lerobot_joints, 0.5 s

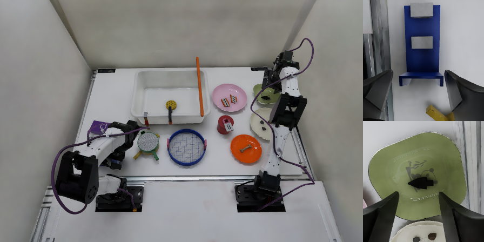R joints -16 148 141 -59 -1 -2, 541 -459 67, 40 -10 -91, -24 -97 0, 60. L joints -16 73 38 -71 -39 -112, 150 344 63, -2 65 -76, 100 0 -2, 79. Camera -201 36 959, 52 0 -85, -1 -100 0
{"right_j1.pos": -16.2, "right_j2.pos": 147.5, "right_j3.pos": 140.7, "right_j4.pos": -59.2, "right_j5.pos": -1.2, "right_j6.pos": -2.0, "right_grip.pos": 69, "left_j1.pos": -16.1, "left_j2.pos": 73.0, "left_j3.pos": 38.1, "left_j4.pos": -70.6, "left_j5.pos": -38.8, "left_j6.pos": -111.5, "left_grip.pos": 91}

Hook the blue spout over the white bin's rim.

{"right_j1.pos": -16.2, "right_j2.pos": 147.5, "right_j3.pos": 140.7, "right_j4.pos": -59.2, "right_j5.pos": -1.2, "right_j6.pos": -2.0, "right_grip.pos": 69, "left_j1.pos": -16.7, "left_j2.pos": 75.1, "left_j3.pos": 35.3, "left_j4.pos": -64.9, "left_j5.pos": -39.0, "left_j6.pos": -112.3, "left_grip.pos": 90}
